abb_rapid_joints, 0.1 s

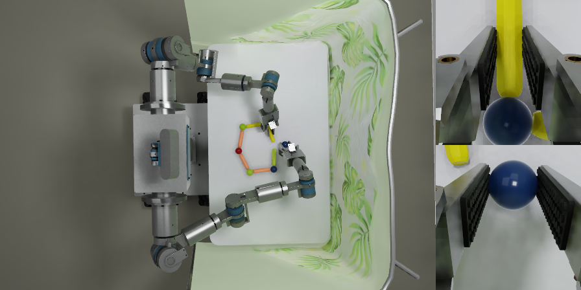R joints 161 -113 -60 -20 -16 87 -87, 536 23 53, -5 34 -94, 99 15 1, 33. L joints 53 91 99 78 -30 -98 -127, 469 83 22, 16 -44 -88, -94 -35 0, 18. Camera 163 26 1991, 2 0 -100, 100 -2 2
T_ROB_R: MoveAbsJ [160.7,-113.3,-59.7,-20.3,-15.9,87.1,-87.2], vmax, fine, tool0;
T_ROB_R: g_MoveTo 32.6;
T_ROB_L: MoveAbsJ [53.1,90.5,98.9,77.5,-29.7,-98.4,-127.3], vmax, fine, tool0;
T_ROB_L: g_MoveTo 17.8;

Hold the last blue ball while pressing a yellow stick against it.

T_ROB_R: MoveAbsJ [160.8,-112.8,-63.8,-20.5,-12.1,88.2,-86.8], vmax, fine, tool0;
T_ROB_R: g_MoveTo 24.1;
T_ROB_L: g_MoveTo 11.0;
